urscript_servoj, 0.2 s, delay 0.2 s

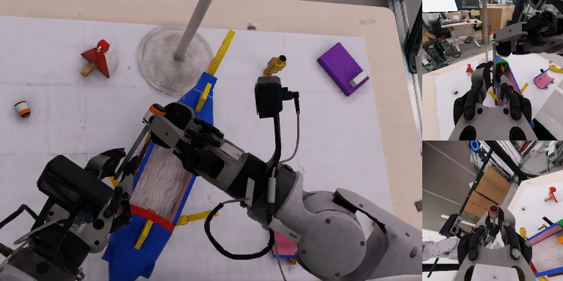R joints -79 -60 34 -107 -20 0 -4, 329 92 288, 59 81 -5, 48 -40 -79, 18. L joints 115 -47 -62 -112 69 2 23, 289 128 245, 80 -58 -12, -58 -81 5, 5. Camera 147 199 852, 26 -28 -92, -8 -96 27
servoj([-1.3815, -1.0467, 0.5924, -1.8715, -0.3540, -0.0078, -0.0692]) # right
rq_move(217) # right
servoj([2.0111, -0.8264, -1.0838, -1.9526, 1.2128, 0.0407, 0.4058]) # left
rq_move(243) # left

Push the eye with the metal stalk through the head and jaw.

servoj([-1.3815, -1.0457, 0.5924, -1.8715, -0.3540, -0.0078, -0.0692]) # right
rq_move(187) # right
servoj([2.0111, -0.8264, -1.0838, -1.9534, 1.2129, 0.0430, 0.4058]) # left
rq_move(255) # left
